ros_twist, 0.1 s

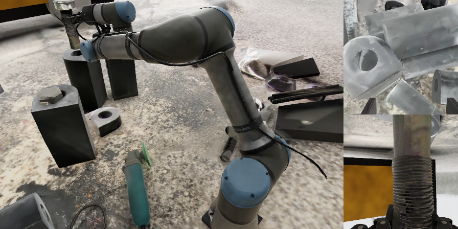R 906 -375 443, 89 41 -20, -42 91 0, 43. L 368 455 415, 44 0 -90, 2 -100 1, 88. Camera -113 -16 713, 57 -54 -63, -69 -72 0

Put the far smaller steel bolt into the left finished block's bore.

right_twist: {linear: {x: 0.006, y: 0.003, z: -0.027}, angular: {x: 0.00, y: 0.00, z: 0.00}}
right_gripper: {position: 0.003}
left_twist: {linear: {x: 0.000, y: 0.000, z: 0.000}, angular: {x: 0.00, y: 0.00, z: 0.00}}
left_gripper: {position: 0.088}
